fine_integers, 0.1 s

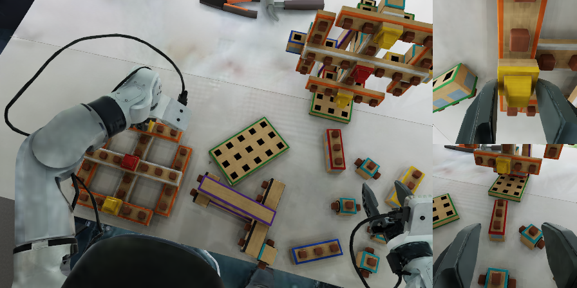R 296 -283 142, 91 28 -32, 29 -96 -1, 54. L 356 195 55, 2 20 -98, -100 5 -1, 30. Camera 90 -33 687, 37 9 -92, 24 -97 0
29564,-28254,14243,-23916,-3522,-17145,5444,35649,19456,5477,-20531,21652,2013,3038

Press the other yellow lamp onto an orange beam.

29565,-28259,14232,-23926,-3528,-17135,5564,35253,19448,4444,-20520,21889,2279,0
